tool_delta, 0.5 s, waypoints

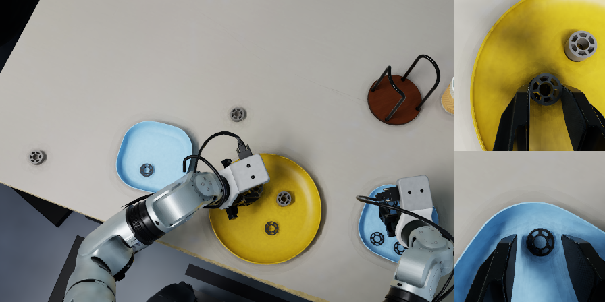R 298 995 206, -9 77 63, 99 0 14, 37. L 49 991 231, 61 77 20, 34 -3 -94, 25. Camera 1017, 0 96 29, 100 0 0

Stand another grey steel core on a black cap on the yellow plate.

R495498504500499500501 L499499502501500501489
